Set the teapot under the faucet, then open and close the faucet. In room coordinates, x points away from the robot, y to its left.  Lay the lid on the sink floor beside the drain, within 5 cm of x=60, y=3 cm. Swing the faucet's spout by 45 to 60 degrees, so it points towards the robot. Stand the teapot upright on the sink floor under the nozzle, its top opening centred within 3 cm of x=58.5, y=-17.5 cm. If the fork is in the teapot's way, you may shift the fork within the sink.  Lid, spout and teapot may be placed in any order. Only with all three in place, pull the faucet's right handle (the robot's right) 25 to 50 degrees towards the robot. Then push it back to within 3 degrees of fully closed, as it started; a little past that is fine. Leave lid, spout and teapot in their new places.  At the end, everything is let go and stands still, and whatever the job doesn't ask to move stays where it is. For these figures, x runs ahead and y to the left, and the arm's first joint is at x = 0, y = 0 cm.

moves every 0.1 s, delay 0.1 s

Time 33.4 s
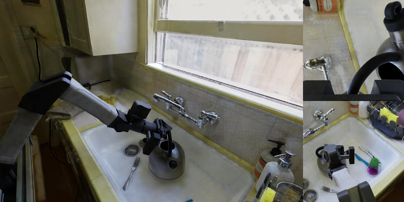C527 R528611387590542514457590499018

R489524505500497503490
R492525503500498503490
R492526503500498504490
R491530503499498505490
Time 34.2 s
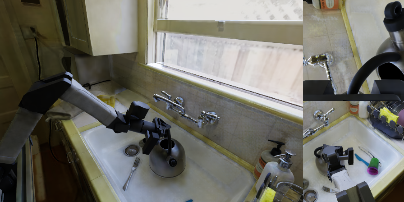C527 R527611389591539516461592500018

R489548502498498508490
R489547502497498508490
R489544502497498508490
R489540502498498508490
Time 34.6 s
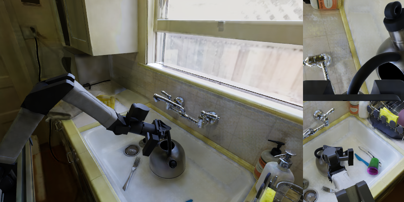C527 R527613389591539516461592500018

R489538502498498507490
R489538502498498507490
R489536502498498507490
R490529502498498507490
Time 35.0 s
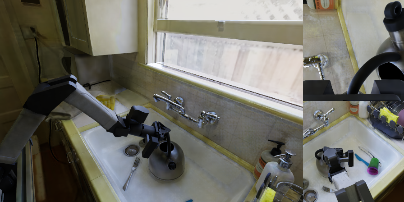C527 R526617389590540515459591500018

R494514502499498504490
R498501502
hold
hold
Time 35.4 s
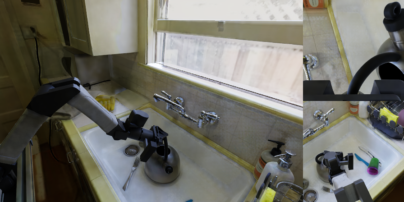C527 R524623389588544516456590499018

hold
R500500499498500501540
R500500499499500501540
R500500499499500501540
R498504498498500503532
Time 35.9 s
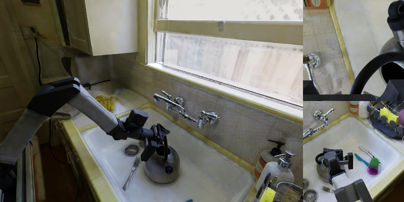C527 R525621390589542517457590499042

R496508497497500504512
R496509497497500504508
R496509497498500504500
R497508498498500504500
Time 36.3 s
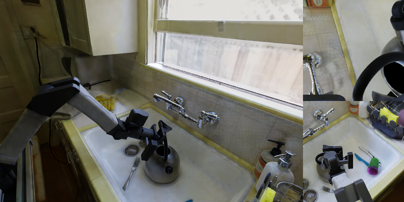C527 R525621390589542517458591499075

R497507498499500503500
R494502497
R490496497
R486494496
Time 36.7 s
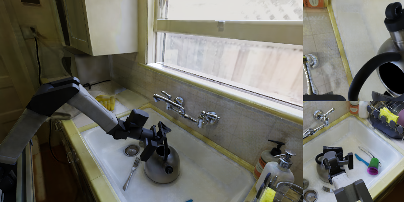C527 R524622390588544517455589498075

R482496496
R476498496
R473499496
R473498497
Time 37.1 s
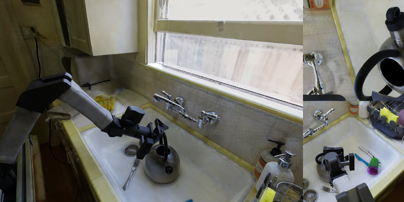C527 R519617388588544517456590498075

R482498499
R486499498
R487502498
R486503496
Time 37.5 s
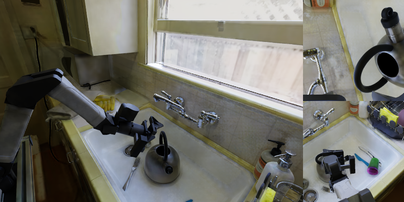C527 R514615388588544518455589497075

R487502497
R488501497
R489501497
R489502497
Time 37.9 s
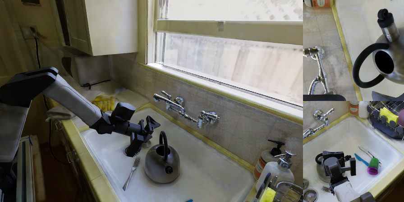C527 R510613387588545518455589497075

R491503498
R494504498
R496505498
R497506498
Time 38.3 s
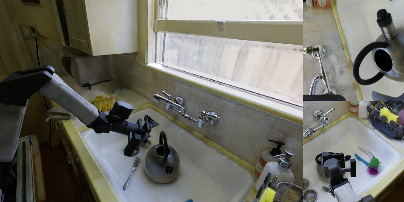C527 R508612387588545518455589497075

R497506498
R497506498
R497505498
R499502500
